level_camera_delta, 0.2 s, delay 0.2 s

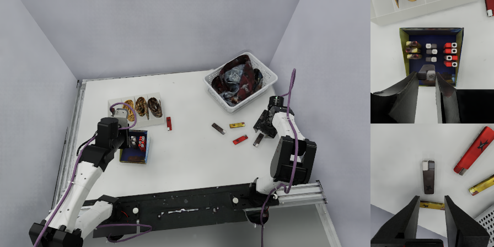R 363 923 457, 17 94 29, -82 -3 58, 42. L -270 808 382, 5 67 74, 100 1 -7, 23. Camera 987, -1 87 48, 100 2 0

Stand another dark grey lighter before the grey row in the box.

R506506500499501498501 L500500500500500500489
